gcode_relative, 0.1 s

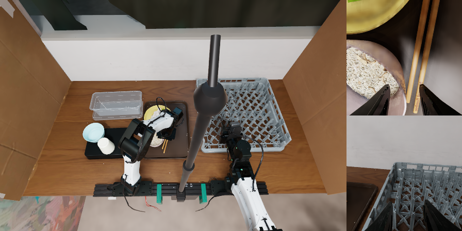R 270 -222 231, 99 12 -7, 12 -99 6, 33. L 278 92 48, 3 18 -98, -15 -97 -18, 33. Camera -140 43 1006, 51 0 -86, -1 -100 0

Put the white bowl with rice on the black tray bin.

T1 G91 G1 X0.0 Y0.0 Z0.0 A0.0 B0.0 C0.0 S33.3
T2 G91 G1 X-1.0 Y1.1 Z-1.9 A0.0 B0.0 C0.0 S33.6
